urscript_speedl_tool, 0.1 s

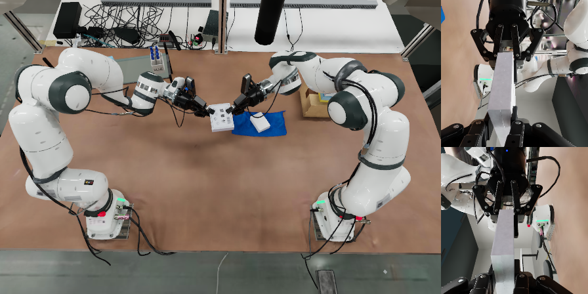R 56 898 564, -81 0 -58, 0 100 0, 25. L -20 898 558, 89 0 -46, 0 -100 0, 25. Camera 1159, 2 91 40, 100 -2 0

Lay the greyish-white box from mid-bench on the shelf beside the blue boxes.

speedl(in_tool([0.000, 0.000, 0.000, 0.00, 0.00, 0.00]), a=5) # right
rq_move(65) # right
speedl(in_tool([-0.002, 0.000, 0.004, 0.00, 0.00, 0.00]), a=5) # left
rq_move(255) # left
